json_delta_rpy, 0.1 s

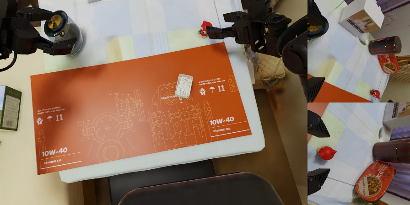R 547 -260 109, 62 30 -73, 44 -90 1, 71. L 558 222 192, 47 -57 -68, -81 -58 -8, 105. Camera 170 20 774, 20 -3 -98, -16 -99 0

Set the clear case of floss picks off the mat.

{"right": {"position": {"x": 0.5, "y": -0.2, "z": 1.7}, "rotation": {"roll": 0.0, "pitch": -0.3, "yaw": 0.0}, "grip": 0.67}, "left": {"position": {"x": -10.9, "y": -23.9, "z": -5.7}, "rotation": {"roll": 0.2, "pitch": -0.1, "yaw": -4.9}, "grip": 1.00}}
